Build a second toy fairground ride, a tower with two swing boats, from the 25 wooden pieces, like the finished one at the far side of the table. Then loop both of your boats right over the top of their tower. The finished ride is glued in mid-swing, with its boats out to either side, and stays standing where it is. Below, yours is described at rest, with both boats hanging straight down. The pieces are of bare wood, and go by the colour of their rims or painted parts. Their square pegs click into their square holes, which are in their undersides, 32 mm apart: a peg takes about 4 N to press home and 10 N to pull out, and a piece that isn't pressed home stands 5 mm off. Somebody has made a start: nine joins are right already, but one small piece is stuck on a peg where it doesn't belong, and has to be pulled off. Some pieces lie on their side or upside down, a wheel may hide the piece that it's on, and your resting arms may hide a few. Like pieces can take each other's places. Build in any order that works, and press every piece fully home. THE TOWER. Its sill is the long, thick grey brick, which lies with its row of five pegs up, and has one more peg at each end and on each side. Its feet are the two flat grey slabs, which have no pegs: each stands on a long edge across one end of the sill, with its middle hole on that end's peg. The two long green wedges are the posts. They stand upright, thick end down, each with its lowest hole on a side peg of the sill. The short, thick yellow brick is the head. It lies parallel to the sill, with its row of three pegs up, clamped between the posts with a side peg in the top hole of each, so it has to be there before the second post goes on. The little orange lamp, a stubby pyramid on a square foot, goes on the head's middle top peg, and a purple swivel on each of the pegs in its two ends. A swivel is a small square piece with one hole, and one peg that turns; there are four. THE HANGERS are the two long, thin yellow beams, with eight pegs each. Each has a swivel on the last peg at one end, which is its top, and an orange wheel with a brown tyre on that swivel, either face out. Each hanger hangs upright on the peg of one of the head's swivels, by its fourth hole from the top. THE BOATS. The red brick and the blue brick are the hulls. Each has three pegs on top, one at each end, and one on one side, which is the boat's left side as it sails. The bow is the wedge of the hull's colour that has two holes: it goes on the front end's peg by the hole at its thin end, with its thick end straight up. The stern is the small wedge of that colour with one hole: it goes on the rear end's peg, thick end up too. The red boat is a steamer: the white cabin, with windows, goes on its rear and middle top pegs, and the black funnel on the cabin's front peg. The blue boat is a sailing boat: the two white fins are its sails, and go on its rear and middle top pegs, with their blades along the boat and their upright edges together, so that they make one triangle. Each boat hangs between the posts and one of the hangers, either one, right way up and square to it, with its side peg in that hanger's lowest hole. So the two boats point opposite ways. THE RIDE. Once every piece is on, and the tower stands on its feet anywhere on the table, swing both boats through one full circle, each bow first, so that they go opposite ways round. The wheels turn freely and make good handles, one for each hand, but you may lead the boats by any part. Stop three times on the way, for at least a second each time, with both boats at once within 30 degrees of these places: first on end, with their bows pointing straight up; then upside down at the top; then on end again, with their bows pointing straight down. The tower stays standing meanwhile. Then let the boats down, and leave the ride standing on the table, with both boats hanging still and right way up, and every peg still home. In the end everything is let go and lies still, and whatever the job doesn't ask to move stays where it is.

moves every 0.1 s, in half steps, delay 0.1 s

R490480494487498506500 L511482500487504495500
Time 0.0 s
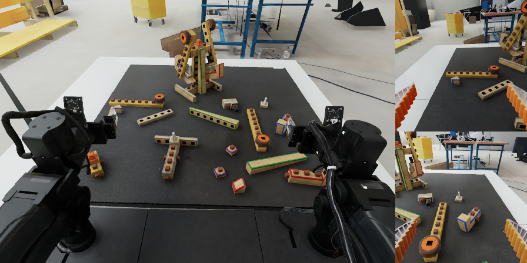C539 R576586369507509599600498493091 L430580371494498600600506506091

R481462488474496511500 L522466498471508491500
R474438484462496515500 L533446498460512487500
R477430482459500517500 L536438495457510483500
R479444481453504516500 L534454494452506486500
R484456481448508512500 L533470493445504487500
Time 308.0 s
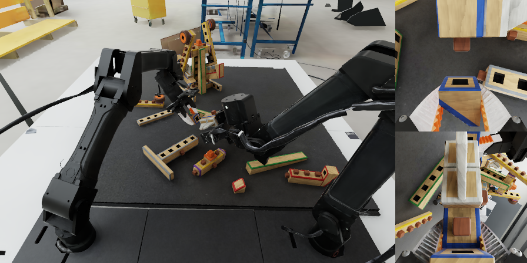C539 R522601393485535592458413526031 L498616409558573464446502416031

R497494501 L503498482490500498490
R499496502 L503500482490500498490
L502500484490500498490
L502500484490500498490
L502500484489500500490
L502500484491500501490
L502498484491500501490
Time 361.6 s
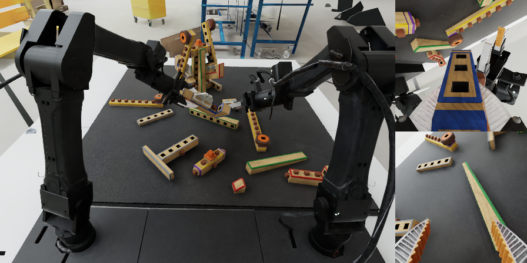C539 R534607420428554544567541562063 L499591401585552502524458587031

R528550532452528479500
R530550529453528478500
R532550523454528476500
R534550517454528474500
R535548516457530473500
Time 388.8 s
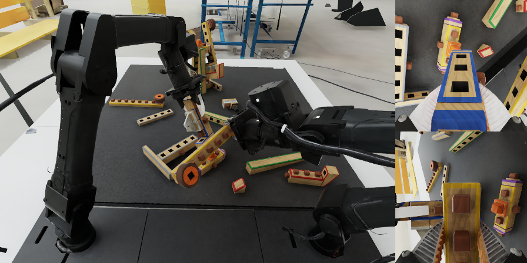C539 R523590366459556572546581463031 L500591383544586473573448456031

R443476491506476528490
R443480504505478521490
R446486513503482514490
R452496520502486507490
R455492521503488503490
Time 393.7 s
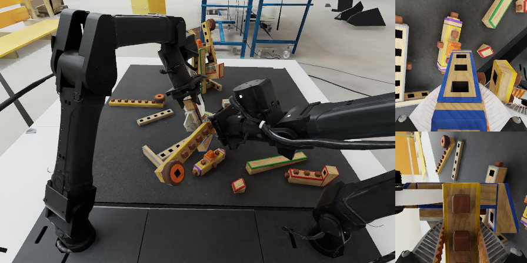C539 R508591371445552565544585470031 L500591383544586473573448456031

R482500508500500506490
R487498506500500506490
R492498503
R496494500
R496496499
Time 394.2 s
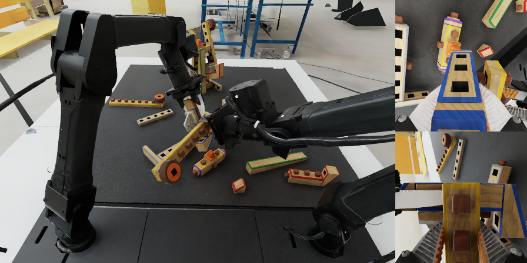C539 R506591372444551565543585471031 L500591383544586473573448456031

hold
hold
hold
hold
hold
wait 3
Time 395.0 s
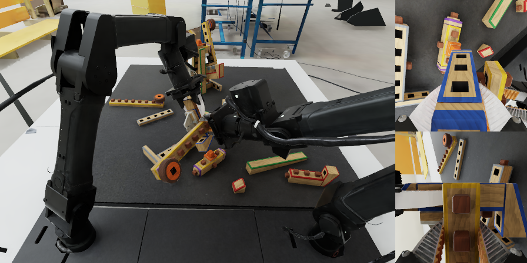C539 R506591372444551565542586470031 L500591383544586473573448456031

hold
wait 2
R498502499498498499490 L503498497501500498490
R495506496 L506496496500500496490
R491510495496494499490 L508494495
R490514492494492498490 L511492494498500493490
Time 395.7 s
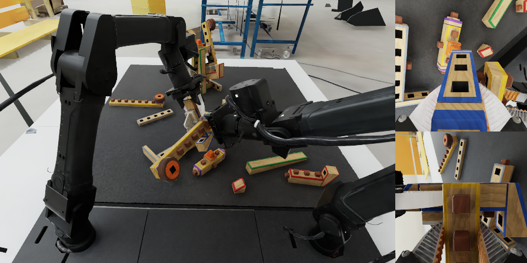C539 R506591372444551565541586469031 L500591383544586473573448456031

R492512493496494499490 L511492494498500493490
R494508493 L510492495498500493490
R496508494 L510492497498500493490
R496508494 L510492497498500493490
R496508494 L510492497498500493490
R496508494 L510494497498500493490
R496508494 L510492497498500493490
R497508492 L508494497
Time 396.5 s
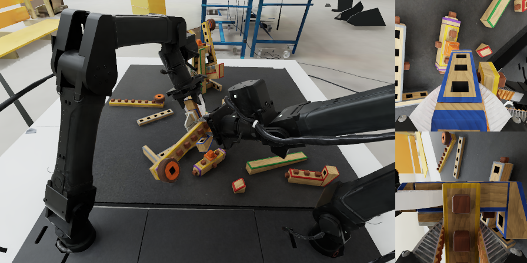C539 R505592372443551564542585469031 L500590382544585472573448456031

R497508492 L507494498
R498508493 L507494498
R498508493 L507494498
R497506492 L507494498
R498508493 L507494498
R498508495 L508494497
R498508493 L507494498
R498508493 L507494498
R498508493 L507494498
R498508493 L507494498
R498508493 L507494498
R498508495 L507494498
R498508495 L507494498
R498508495 L507496498
R498506495 L507496498
R498506493 L505496498
R498506495 L505496498
R499518491495496496490 L511488489497500492490
R501528487491496495490 L515482482495500492490
R501534485490496494490 L518478477492502488490
R501534485490496494490 L518478477494502489490
R502540484488496491490 L519474473492502488490
R505544482487496491490 L520472471492502488490
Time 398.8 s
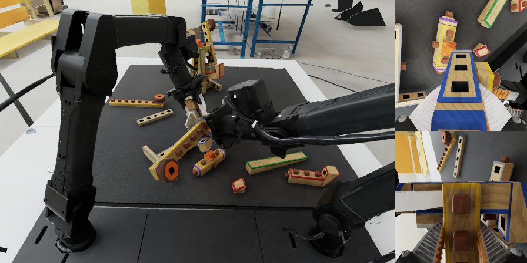C539 R505592372443551564542585469031 L501590382546584472572446457031

R505550481485496490490 L522468466490502488490
R506554479483496487490 L525464463489502485490
R507560477482494486490 L527460457487502484490
R509560476482496486490 L530460456486504482490
R509558476482496486490 L529458458486502482490
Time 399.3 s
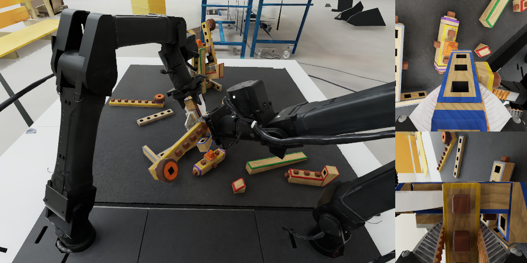C539 R505592372443551564542586469031 L500590382545585472573447457031

R511558476482496486490 L530458456486504482490
R511558476482496486490 L530458456486504482490
R509558476482496486490 L530458456486504482490
R509558476482496486490 L530458456486504482490
R512558475482496486490 L530458456486504482490
R512558475482496486490 L530458456486502482490
R512556475482496486490 L530458456486504482490
R514546482485498488490 L516472465489502489490
R513538488489500489490 L504484472491502496490
R514532491491502490490 L496492477493502502490
R514532492491502490490 L496492477493502502490
R515526495493504491490 L490498481493502506490
R516522498495504492490 L485504483495502509490
R515518499497506492490 L482508486496502511490
R516516502497506492490 L478512490497502514490
R516512504498506493490 L473516492498502516490
R518510505498508495490 L471520493499502519490
R517508506500508496490 L465524495498502521490
R517506506500508496490 L465526497500500522490
R517506506500508496490 L465524497500502522490
R515506506500508496490 L465524497500502522490
R515506506500508496490 L465524497500502522490
R515506506500508494490 L465524497500502522490
R515506506500508496490 L465524497500502522490
R517506506500508496490 L465524497500502522490
R516504508500508496490 L467522498501502520490
R516504508502508494490 L468520499501502520490
R516502508502508494490 L472518500502500518490
R518500509504510495490 L471516502502500518490
